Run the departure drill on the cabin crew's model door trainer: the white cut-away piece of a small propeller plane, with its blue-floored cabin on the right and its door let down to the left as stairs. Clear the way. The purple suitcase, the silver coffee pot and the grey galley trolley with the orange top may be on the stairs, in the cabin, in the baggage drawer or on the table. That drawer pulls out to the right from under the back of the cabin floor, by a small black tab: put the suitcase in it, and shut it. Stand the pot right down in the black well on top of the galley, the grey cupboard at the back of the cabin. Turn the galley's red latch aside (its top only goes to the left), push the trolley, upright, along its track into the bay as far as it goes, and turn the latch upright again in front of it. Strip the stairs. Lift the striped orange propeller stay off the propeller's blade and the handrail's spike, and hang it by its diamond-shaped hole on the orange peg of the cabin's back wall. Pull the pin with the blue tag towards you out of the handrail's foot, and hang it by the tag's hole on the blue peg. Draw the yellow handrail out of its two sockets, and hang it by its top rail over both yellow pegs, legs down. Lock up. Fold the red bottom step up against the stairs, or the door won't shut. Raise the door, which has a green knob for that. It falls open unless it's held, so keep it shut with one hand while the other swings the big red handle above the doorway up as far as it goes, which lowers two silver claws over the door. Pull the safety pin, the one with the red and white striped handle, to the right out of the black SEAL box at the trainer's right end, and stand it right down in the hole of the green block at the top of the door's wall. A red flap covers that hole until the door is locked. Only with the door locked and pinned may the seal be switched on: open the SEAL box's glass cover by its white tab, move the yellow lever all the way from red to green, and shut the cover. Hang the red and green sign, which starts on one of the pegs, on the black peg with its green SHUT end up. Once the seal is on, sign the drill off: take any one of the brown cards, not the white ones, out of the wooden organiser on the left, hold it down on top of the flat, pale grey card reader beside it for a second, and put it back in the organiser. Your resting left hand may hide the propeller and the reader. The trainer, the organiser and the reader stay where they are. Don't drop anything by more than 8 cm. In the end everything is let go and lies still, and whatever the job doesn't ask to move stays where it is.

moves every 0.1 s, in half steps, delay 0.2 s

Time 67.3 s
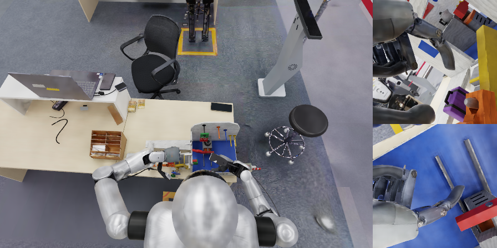C561 R535799341431566470492534594076e594778261 L479799357506583555400505504047e400746311

R514436417530510504489
R518430402532510504484
R522434400532510504489
R515466437516506502495
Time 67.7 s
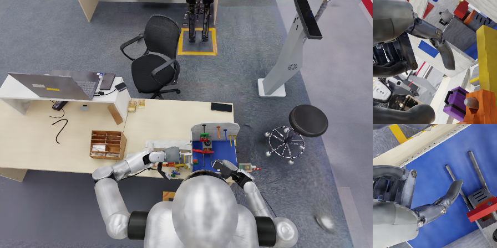C561 R538785328428568490498512599056e596777246 L479799357506583555400505504047e400746311

R504498470e495492465
R501504496e489500490
R498500498
hold
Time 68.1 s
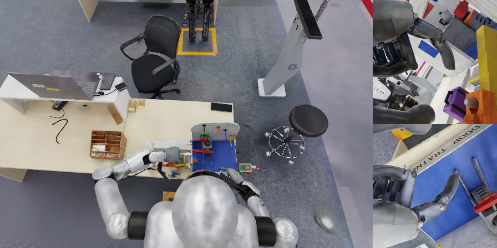C561 R539783322427568494500509600054e597775236 L479799357506583555400505504047e400746311

hold
hold
R502506516502502498500e495504509
R503520553509512493500e480512529
R499530597518522488500e462520555
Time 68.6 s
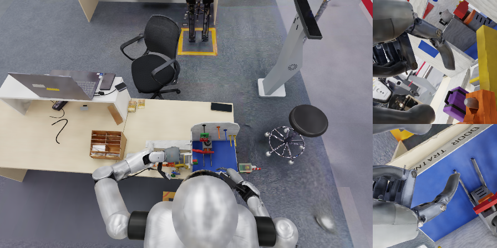C561 R540785324428570496502507600054e595777239 L479799357506583555400505504047e400746311

R488528617524522485500e449520576
R481518621527518484500e446516583
R476506602524514485500e451510574
R476496567517508492500e466504552
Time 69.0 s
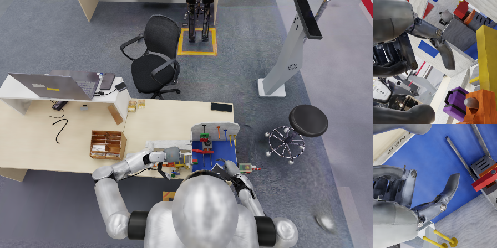C561 R538791346438577518516490598054e589779248 L479799357506583555400505504047e400746311

R486492530508502499500e483502524
R495494509
hold
hold
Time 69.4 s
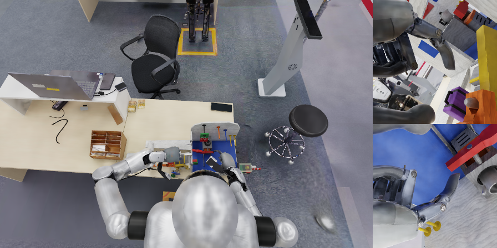C561 R536790351440577523518484597054e584780254 L479799357506583555400505504047e400746311

hold
R500512500
R500522500
R500524500
R500522500500502500500
R498522500502504500500
